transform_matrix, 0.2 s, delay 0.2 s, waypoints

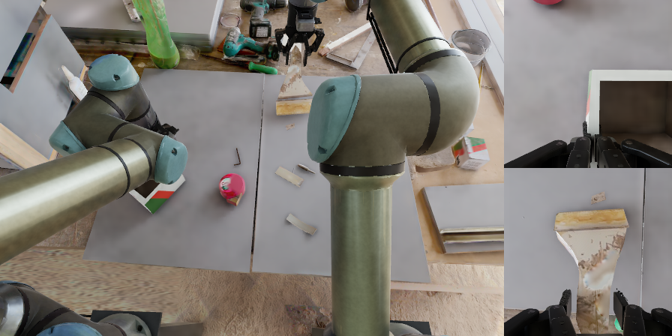R 777 -101 124, -16 1 -99, -4 100 1, 49. L 453 268 80, 0 1 -100, -83 56 0, 5. Camera 75 1 765, 46 3 -89, 3 -100 -2
right matrix: -0.986 -0.036 -0.164 0.777 -0.037 0.999 0.008 -0.101 0.164 0.014 -0.986 0.124; gripper: 0.049
left matrix: -0.563 -0.826 -0.001 0.453 -0.826 0.563 0.005 0.268 -0.004 0.003 -1.000 0.080; gripper: 0.005

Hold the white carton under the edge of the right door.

right matrix: -0.986 -0.034 -0.165 0.777 -0.036 0.999 0.011 -0.101 0.164 0.016 -0.986 0.113; gripper: 0.009
left matrix: -0.559 -0.829 0.000 0.453 -0.829 0.559 0.005 0.268 -0.004 0.003 -1.000 0.107; gripper: 0.000
